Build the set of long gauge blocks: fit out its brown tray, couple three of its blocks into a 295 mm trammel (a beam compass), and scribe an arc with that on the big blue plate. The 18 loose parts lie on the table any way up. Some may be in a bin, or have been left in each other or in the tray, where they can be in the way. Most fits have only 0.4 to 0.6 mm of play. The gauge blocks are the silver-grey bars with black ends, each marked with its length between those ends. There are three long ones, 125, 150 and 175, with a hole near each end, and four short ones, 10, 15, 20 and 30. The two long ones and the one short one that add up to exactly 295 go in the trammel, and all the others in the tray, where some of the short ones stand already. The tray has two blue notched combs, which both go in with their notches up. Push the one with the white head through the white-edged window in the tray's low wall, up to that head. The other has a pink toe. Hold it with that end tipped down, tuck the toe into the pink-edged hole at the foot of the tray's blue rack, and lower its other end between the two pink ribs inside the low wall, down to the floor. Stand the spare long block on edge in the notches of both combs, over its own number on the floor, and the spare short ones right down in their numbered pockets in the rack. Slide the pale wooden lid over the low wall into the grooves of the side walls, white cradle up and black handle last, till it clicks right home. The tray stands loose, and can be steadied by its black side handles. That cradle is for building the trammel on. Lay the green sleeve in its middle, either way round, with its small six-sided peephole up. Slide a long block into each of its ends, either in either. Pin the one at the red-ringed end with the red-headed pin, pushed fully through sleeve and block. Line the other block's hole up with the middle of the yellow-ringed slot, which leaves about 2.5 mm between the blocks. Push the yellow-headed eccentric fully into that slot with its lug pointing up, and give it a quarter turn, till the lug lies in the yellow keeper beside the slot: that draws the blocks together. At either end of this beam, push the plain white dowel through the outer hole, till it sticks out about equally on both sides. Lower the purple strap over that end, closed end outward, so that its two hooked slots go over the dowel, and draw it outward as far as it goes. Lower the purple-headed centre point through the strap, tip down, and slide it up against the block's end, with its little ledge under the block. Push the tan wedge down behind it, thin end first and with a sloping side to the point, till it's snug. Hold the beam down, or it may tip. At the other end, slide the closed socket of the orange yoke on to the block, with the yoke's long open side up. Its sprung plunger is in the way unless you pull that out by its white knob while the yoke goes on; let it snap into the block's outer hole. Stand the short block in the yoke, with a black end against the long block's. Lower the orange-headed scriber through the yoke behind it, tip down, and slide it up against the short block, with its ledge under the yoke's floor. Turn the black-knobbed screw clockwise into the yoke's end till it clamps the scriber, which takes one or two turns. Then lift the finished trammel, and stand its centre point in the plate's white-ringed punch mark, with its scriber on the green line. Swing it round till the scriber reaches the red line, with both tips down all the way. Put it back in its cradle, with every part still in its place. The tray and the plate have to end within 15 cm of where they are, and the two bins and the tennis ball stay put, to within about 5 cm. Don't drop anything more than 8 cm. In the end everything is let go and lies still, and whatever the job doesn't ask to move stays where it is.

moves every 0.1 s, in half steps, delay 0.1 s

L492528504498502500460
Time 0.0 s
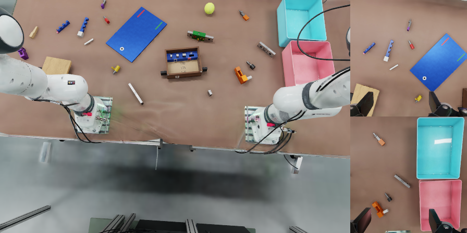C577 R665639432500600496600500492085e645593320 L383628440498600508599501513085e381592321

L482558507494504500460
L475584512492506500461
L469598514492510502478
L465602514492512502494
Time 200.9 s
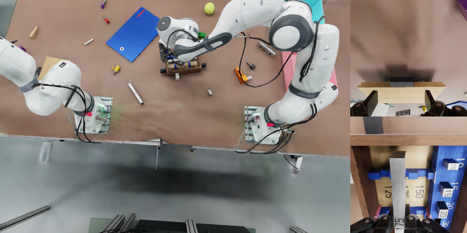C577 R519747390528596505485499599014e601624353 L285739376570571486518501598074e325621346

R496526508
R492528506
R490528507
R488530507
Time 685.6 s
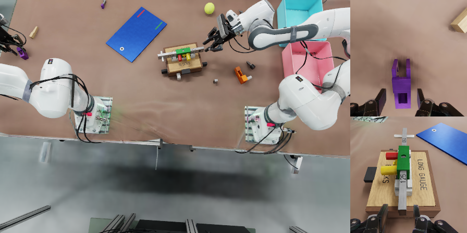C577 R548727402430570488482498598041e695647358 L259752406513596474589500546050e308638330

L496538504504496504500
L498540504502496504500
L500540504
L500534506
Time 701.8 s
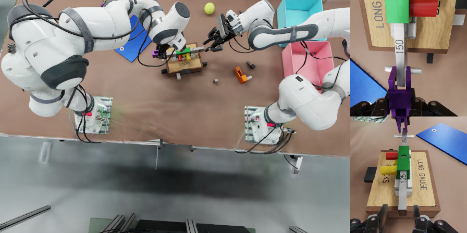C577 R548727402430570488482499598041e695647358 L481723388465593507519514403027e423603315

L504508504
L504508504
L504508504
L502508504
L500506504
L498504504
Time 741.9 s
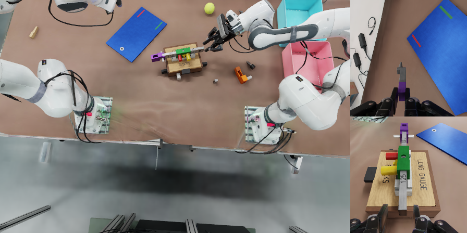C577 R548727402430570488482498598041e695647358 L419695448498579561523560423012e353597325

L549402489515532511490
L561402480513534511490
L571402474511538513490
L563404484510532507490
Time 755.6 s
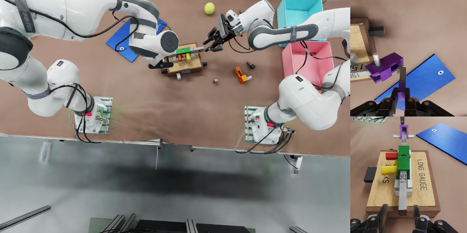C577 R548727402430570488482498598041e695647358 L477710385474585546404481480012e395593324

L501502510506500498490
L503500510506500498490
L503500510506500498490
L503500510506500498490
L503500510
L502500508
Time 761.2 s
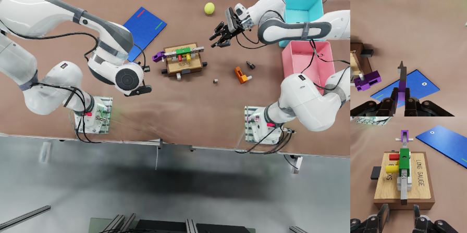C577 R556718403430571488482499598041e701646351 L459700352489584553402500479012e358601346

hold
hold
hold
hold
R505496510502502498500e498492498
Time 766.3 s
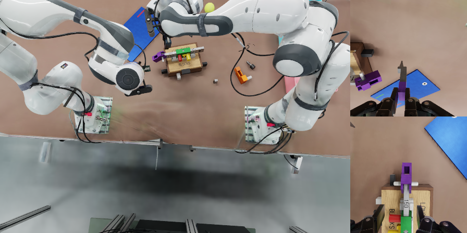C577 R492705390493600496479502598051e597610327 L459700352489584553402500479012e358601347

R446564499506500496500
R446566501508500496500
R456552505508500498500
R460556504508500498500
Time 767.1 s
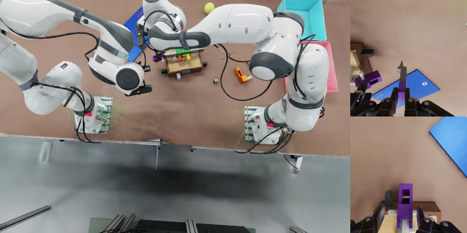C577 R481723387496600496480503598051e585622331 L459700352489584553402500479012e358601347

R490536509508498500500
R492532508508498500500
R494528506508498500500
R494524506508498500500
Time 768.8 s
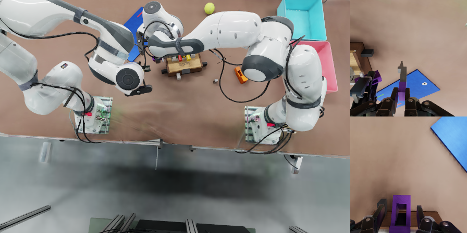C577 R479735388496600497480502598051e581628332 L459700352489584553402500479012e358601347

R504500504
R504502502
R504502502
R504500502
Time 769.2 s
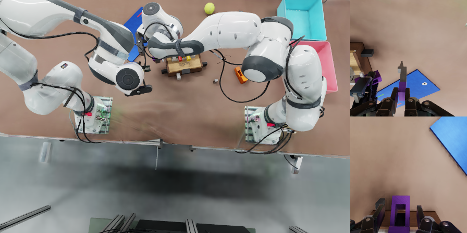C577 R479734388497600499479500598051e581628332 L459700352489584553402500479012e358601347

hold
hold
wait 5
R502500500500502500460
R502500498500500500460
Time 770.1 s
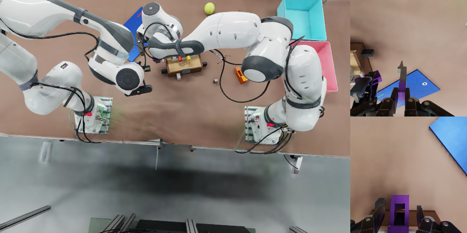C577 R479735388497600500479500598050e581628332 L459700352489584553402500479012e358601347

R502500498500500500460
R502500498500500500466
R500500498500500500474
R500500498500500500474
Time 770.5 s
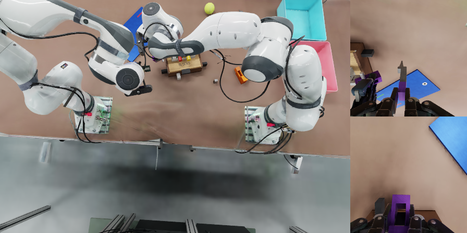C577 R479735388497600500480500598027e581627332 L459700352489584553402500479012e358601347

R500500498500500500474
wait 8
R498496498498500506490
R496494498497500512490
R496494498497500518490
R496492498493498522490
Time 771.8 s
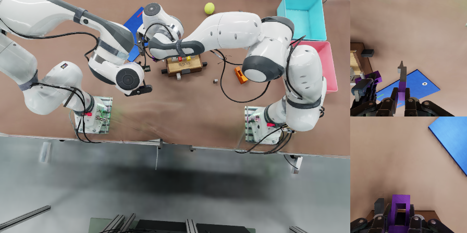C577 R479735389496600500480499598027e581627331 L459700352489584553402500479012e358601347

R496492496492498527490
R496492496490498527490
R496492496490498527490
R496492496490498527490
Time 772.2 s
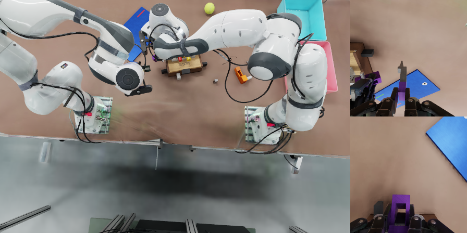C577 R479734389486599500480497598027e585623331 L459700352489584553402500479012e358601346

R496492496490496527490
R496492496490496527490
R498490496490496527490
R498490496492498527490
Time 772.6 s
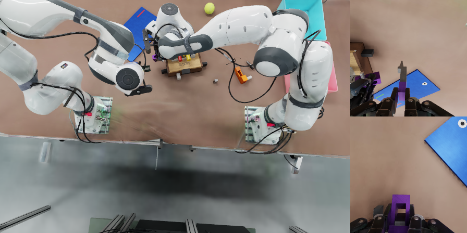C577 R479734389476597497480498598027e588620333 L459700352489584553402500479012e358601346

R498490496491498525490
R498490496491498525490
R500490496491496525490
R500490498491496525490
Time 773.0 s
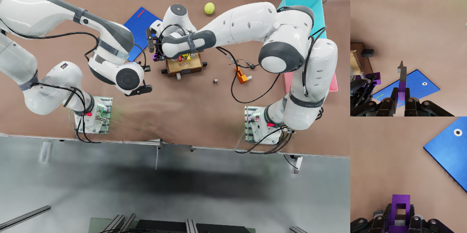C577 R478734389465594495481498598027e591618334 L459700352489584553402500479012e358601346

R500490498491498525490
R502490498491498525490
R502490498491498525490
R502492498491498525490
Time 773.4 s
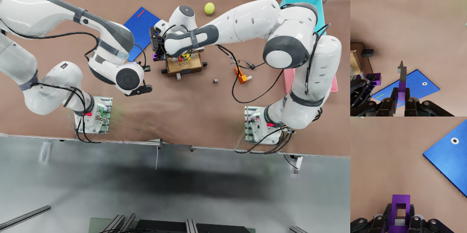C577 R478733388456589493481498598027e594617337 L459700352489584553402500479012e358601346

R502492498493498518490
R504494498495498512490
R502494498496498508490
R502494498496498506490
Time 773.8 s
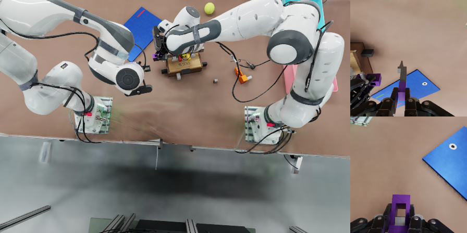C577 R478733388449586491481498598027e596617340 L459700352489584553402500479012e358601346

R502494498496498504490
R502494498496498504490
R502494498
R500494498
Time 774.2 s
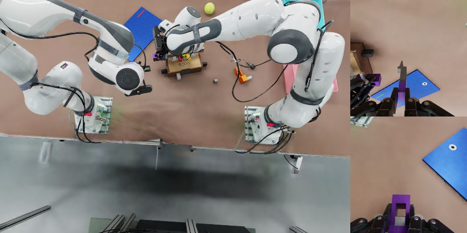C577 R478733388448585491480499598027e597617340 L459700352489584553402500479012e358601346

R500496498
R498496498
R498496498
R498496498
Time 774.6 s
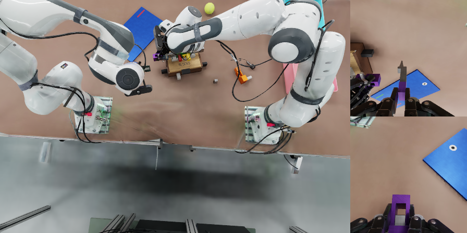C577 R479733388448585490480499598027e597616341 L459700352489584553402500479012e358601346

R498496498
R498498498
R498500498500500502490
R496500498
R494500498498500504490
R492500498
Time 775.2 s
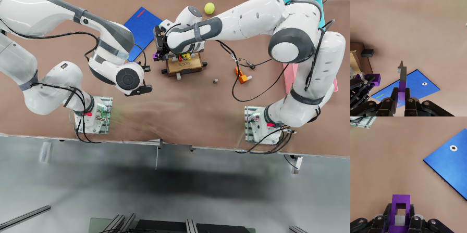C577 R479733388447584490480499598027e598616341 L459700352489584553402500479012e358601346

R490500499
R486500497
R484500497
R482500497
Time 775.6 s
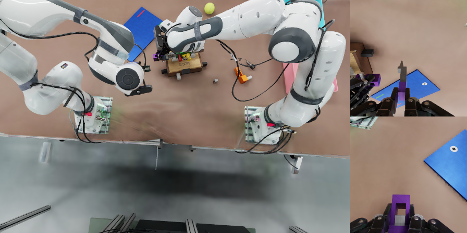C577 R479732388447584489479500598027e598616341 L459700352489584553402500479012e358601346

R480500497
R476500495
R474500496
R472500496
R470500494
R470500494
R470500496
R470500496
R470500496
R472502496
R478504497
R482504499
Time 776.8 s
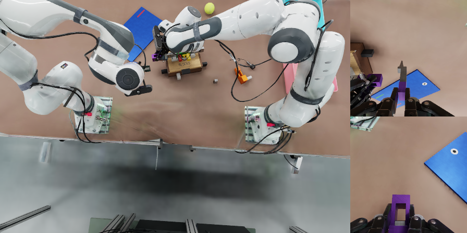C577 R476732387446584489479499598027e597617341 L459700352489584553402500479012e358601346

R492504502
R492500500
R492500500
R492500500
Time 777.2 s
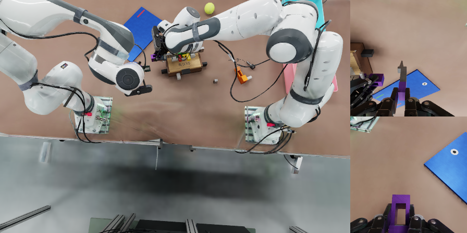C577 R476732387446583489480500598027e596618341 L459700352489584553402500479012e358601346

R492500500
R492500500
R492500500
R492500500
R492500500
R492500500
R492500500
R492500500502500500530
R492500500502500500530
R492500500502500500530
R498504504502500500521
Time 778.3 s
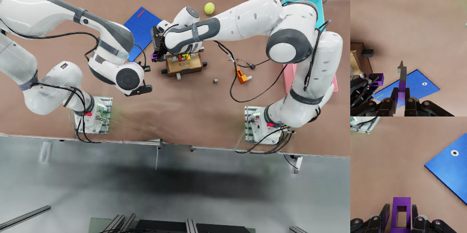C577 R474732386446583489480500598041e596618341 L459700352489584553402500479012e358601346

R511508513502500498509
R517510521
R517508521
R513504515
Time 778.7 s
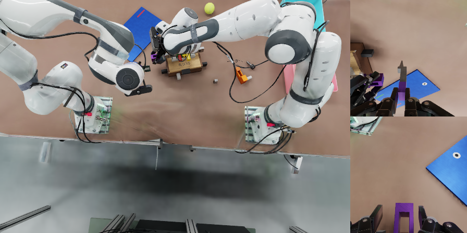C577 R473732386446583489480500598057e595618341 L459700352489584553402500479012e358601346

R508500508
hold
R502498494
R500498494
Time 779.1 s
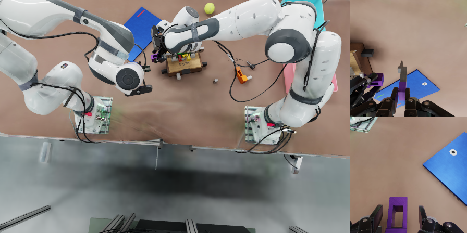C577 R475733388446584489480500598057e596618341 L459700352489584553402500479012e358601346

R500498494
R500498494
R500498494
R500498494
R502498496
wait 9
R504490500
R504480498
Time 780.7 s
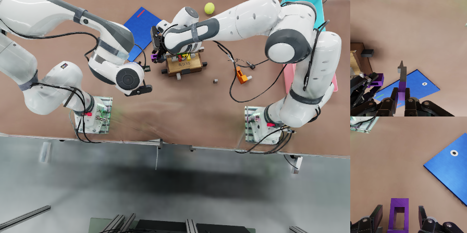C577 R474732388446584489480500598057e596618341 L459700352489584553402500479012e358601346

R504464498
R504450498
R514438499498500500500
R524432501498500502500
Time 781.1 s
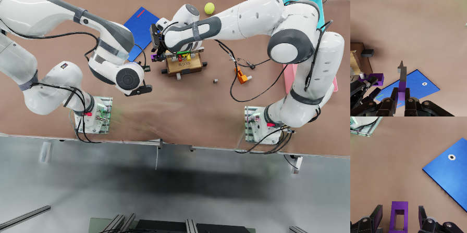C577 R474727388445583489479499598057e597616340 L459700352489584553402500479012e358601346

R553442507496502508500
R577452511495502512500
R575470508493500512500
R585478509493500516500
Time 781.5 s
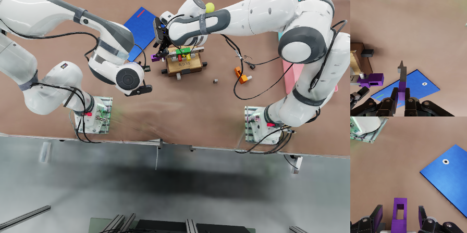C577 R479719389442581490480498598057e603611338 L459700352489584553402500479012e358601346

R587478507493500520500
R578480505493500520500
R585478507493500520500
R583474507493500520500
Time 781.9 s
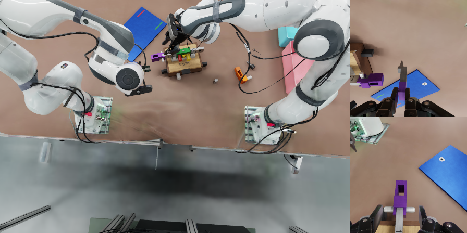C577 R491717392435575488480498598057e612606337 L459700352489584553402500479012e358601346

R574472506493500520500
R552476503495500516500
R542476501497500514500
R532478498497500514500
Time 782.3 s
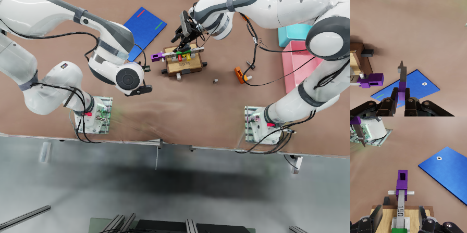C577 R503715394430570486480499598057e618602335 L459700352489584553402500479012e358601346

R528478498497500514500
R526480500497502514500
R522480503497502512500
R518480503497502512500
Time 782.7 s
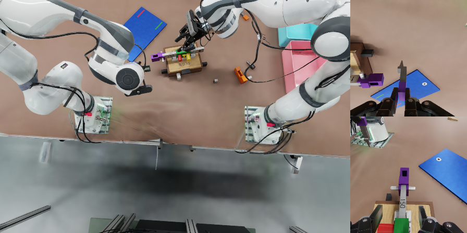C577 R508714394427567485479499598057e621601334 L459700352489584553402500479012e358601346

R514480501497502512500
R512480503499502512500
R512480503499502512500
R508482504499502510500
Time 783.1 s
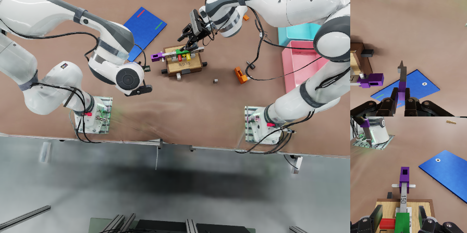C577 R511713395425565485479499598057e623600333 L459700352489584553402500479012e358601346

R504482502498502508500
R500484502498502508500
R496484502498502508500
R494484502498502508500
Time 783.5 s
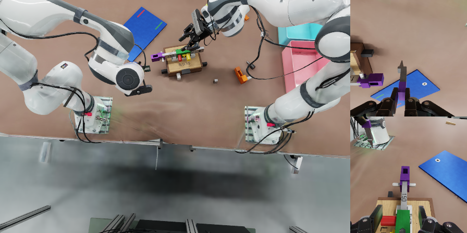C577 R512713395425564485479499598057e623599332 L459700352489584553402500479012e358601346

R494484504498502506500
R496486504
R498490502
R496494502
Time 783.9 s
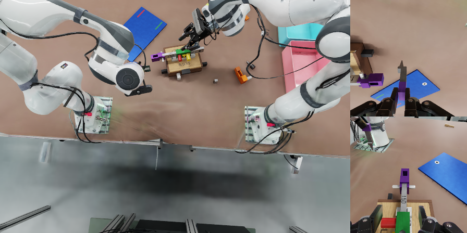C577 R512711395423562485480500598057e624599332 L459700352489584553402500479012e358601346

hold
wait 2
L514500527
L527500552500500498490
L532500564
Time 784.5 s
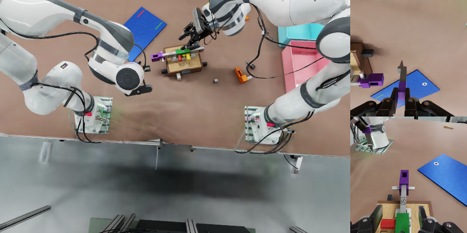C577 R512710395423562485480499598057e624599331 L459700353489585552402500479012e358600346

L543496584
L550494593
L549492585e530494504
L551492589506502498490e536492504
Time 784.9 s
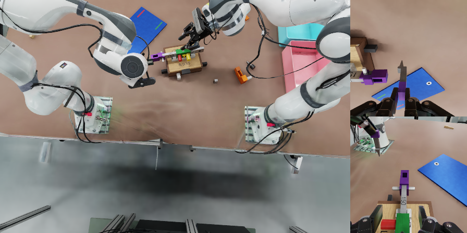C577 R512710395423562485480499598057e624599331 L463701362489586550402501478012e360600346

L553492589506502498490
L551492577506504498490
L548494573506504500490
L544494565506504500490
